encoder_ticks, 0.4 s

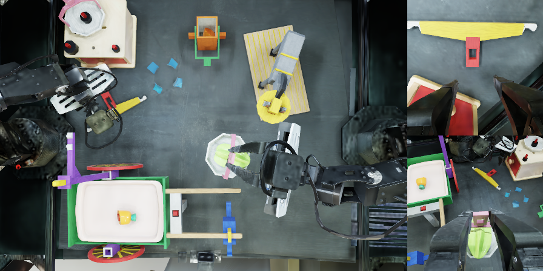R joints 15 -22 27 -42 34 51, -29 -48 302, 16 85 -50, 98 -18 -1, 18. L joints 31 -17 49 3 57 86, 132 287 70, 1 1 -100, -56 83 0, 45. Camera -3 0 852, 3 1 -100, 0 -100 -1
2213,1796,2351,1565,2432,2632,18,2405,1858,2609,2082,2696,3022,45

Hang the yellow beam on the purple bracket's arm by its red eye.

2213,1796,2351,1565,2432,2632,5,2411,1947,2665,2089,2551,3018,45
